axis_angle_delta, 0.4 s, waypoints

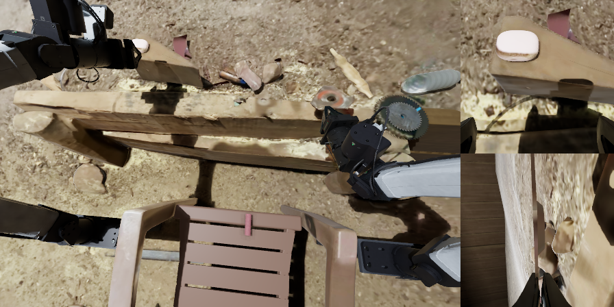R 388 -249 87, 97 9 -23, -22 -7 -97, 5. L 484 359 181, 75 0 -66, 0 -100 0, 87. Camera 60 1 564, 34 6 -94, 8 -100 -4

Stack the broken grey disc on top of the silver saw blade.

right position: 0.4 -15.7 1.5; rotation: 0.21 0.25 0.94 9.2; gripper: 0.0
left gripper: 8.8
